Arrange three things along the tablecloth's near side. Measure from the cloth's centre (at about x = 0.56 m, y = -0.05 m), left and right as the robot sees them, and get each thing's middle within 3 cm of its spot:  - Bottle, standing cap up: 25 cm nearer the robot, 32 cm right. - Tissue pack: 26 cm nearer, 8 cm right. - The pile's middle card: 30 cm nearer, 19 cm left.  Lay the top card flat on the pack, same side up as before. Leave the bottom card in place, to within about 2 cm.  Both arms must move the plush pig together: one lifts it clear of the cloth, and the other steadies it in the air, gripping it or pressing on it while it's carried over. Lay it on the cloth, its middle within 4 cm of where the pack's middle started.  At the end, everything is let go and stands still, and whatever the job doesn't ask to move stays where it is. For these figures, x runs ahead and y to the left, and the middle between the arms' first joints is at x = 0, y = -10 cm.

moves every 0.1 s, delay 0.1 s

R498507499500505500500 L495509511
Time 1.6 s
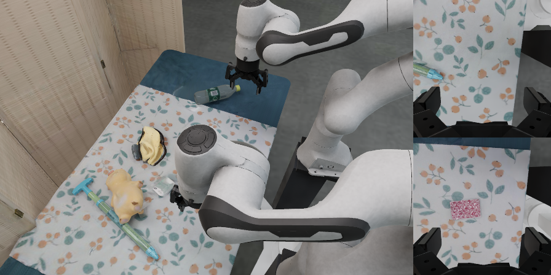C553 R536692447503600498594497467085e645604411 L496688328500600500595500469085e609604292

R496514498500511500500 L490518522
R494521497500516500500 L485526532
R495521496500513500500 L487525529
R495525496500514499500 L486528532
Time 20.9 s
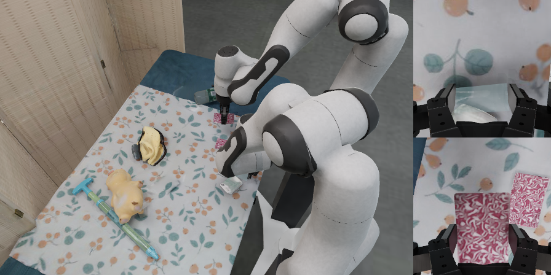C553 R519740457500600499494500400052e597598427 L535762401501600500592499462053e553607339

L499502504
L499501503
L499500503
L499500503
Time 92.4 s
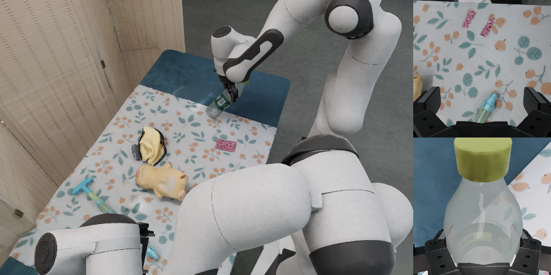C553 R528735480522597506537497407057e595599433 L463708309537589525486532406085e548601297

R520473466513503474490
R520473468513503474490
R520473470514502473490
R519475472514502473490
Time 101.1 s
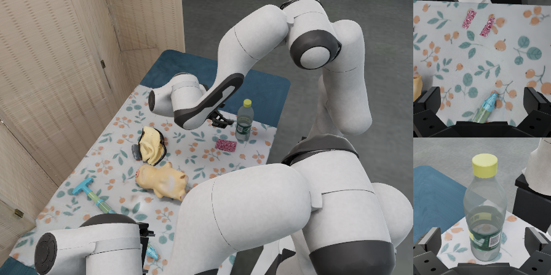C553 R523720444578554531536502407085e565611420 L463708309537589525486532406085e548601297

R497496497498501498500
R498496497498501498500
R498496497498501498500
R498496497499501498500
R498496497499501498500
R498496497499501498500
R498496497499501498500
R498496497499501498500
R498497497498501498500
R498498497
R498499498
hold
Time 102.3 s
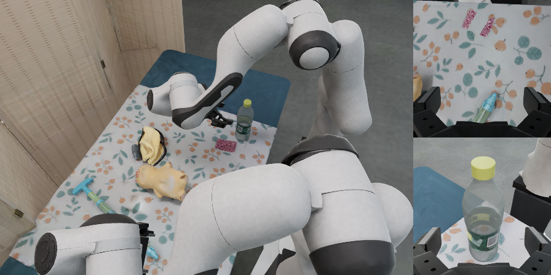C553 R522719444579553530535501406085e565612420 L463708309537589525486532406085e548601297

hold
hold
hold
hold
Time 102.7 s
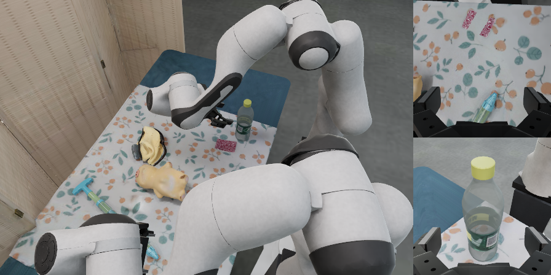C553 R522719444579553530535500406085e564612420 L463708309537589525486532406085e548601297

done
